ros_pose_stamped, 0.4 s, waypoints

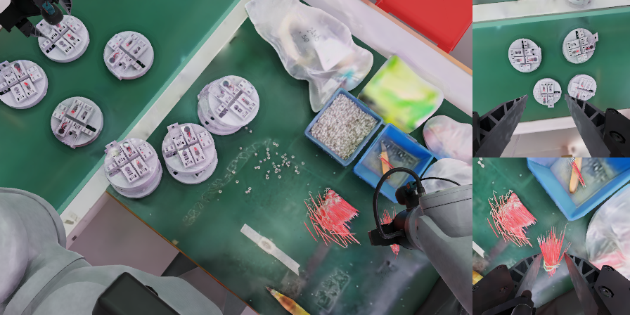R 355 -217 65, -1 0 -100, 77 -64 0, 35. L 272 518 152, 1 -1 -100, -99 11 -1, 59. Camera 149 -3 965, 15 12 -98, 61 -79 0
right_pose: {position: {x: 0.3554, y: -0.2168, z: 0.0650}, orientation: {x: -0.906, y: -0.424, z: 0.005, w: 0.000}}
right_gripper: {position: 0.0351}
left_pose: {position: {x: 0.2717, y: 0.5185, z: 0.1517}, orientation: {x: -0.666, y: 0.746, z: -0.007, w: 0.001}}
left_gripper: {position: 0.0590}

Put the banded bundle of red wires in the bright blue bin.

right_pose: {position: {x: 0.4288, y: -0.1711, z: 0.0983}, orientation: {x: -0.867, y: -0.499, z: 0.001, w: 0.002}}
right_gripper: {position: 0.0000}
left_pose: {position: {x: 0.2717, y: 0.5185, z: 0.1514}, orientation: {x: -0.667, y: 0.745, z: -0.007, w: 0.001}}
left_gripper: {position: 0.0597}
